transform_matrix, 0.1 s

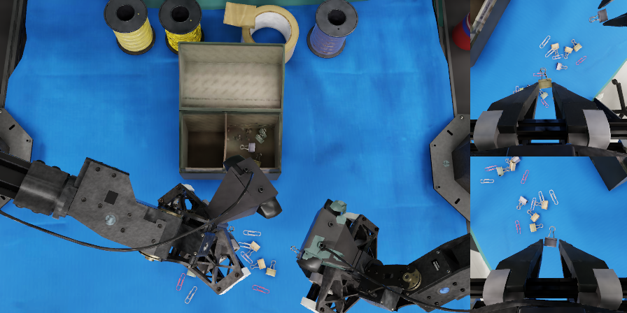R -163 -116 103, 16 48 -86, 87 -49 -11, 16. L -138 20 139, 0 -29 -96, -80 -57 17, 16. Camera -159 11 781, 23 -2 -97, 1 -100 2
right matrix: 0.472 0.867 0.159 -0.163 0.728 -0.485 0.484 -0.116 0.497 -0.113 -0.861 0.103; gripper: 0.016
left matrix: 0.594 -0.805 0.000 -0.138 -0.769 -0.568 -0.293 0.020 0.236 0.174 -0.956 0.139; gripper: 0.016

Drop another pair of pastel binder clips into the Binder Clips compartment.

right matrix: 0.475 0.867 0.152 -0.123 0.724 -0.483 0.492 -0.121 0.500 -0.124 -0.857 0.108; gripper: 0.002
left matrix: 0.527 -0.850 0.021 -0.104 -0.786 -0.496 -0.369 0.017 0.324 0.178 -0.929 0.153; gripper: 0.000
